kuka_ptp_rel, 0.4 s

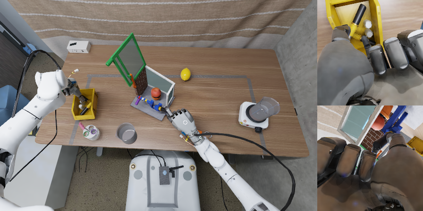R joints -63 -33 -33 -89 -79 2 -51, 474 -23 96, 75 48 -46, -46 -13 -88, 27, tips -54 -144 236, -51 -179 236, -26 -143 137, -5 -145 133, 14 -152 126. L joints 9 68 57 -99 25 44 -60, 527 439 108, -46 -4 -88, 64 67 -37, 31, tips -61 148 217, -60 189 218, -29 154 120, -8 155 117, 11 162 110. Camera 146 2 863, 42 2 -91, 2 -100 -2

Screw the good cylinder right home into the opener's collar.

R: PTP_REL {A1 1.30, A2 -2.79, A3 -0.71, A4 -1.47, A5 -5.22, A6 -1.32, A7 1.12}
R: GRIP(6.8)
R: SET_thumb({thumb_x 2.6, thumb_y -4.8, thumb_z -1.7})
R: SET_index({index_x 1.4, index_y 3.9, index_z -1.3})
L: GRIP(34.1)
